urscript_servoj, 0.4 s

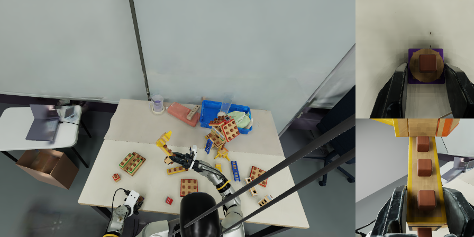R joints -48 -23 26 2 73 27 21, 331 90 240, 29 94 14, 87 -20 -46, 31. L joints 40 59 17 -20 -38 22 -32, 185 258 14, 62 -34 -71, -48 -88 0, 31. Camera -103 78 1016, 66 -1 -75, 2 -100 3
servoj([-0.8310, -0.3986, 0.4587, 0.0380, 1.2688, 0.4779, 0.3741]) # right
rq_move(157) # right
servoj([0.6895, 1.0215, 0.2958, -0.3485, -0.6641, 0.3772, -0.5656]) # left
rq_move(159) # left

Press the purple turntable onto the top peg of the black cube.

servoj([-0.7730, -0.4344, 0.4416, -0.0350, 1.2989, 0.4667, 0.3391]) # right
rq_move(255) # right
servoj([0.7209, 1.0320, 0.3450, -0.3965, -0.6888, 0.4057, -0.5565]) # left
rq_move(255) # left
